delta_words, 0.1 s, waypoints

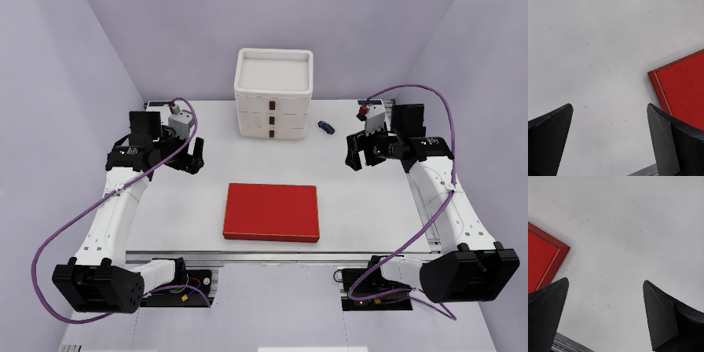R 274 635 441, -33 72 61, 89 3 45, 76. L -230 626 432, 31 69 65, 91 -1 -42, 77. Camera 853, -1 86 51, 100 2 0

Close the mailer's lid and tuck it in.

R right 5 up 24 near 1 tipaway 4 cw 1 tipleft 1 open 1 L up 16 away 5 tipaway 3 tipright 1 close 1
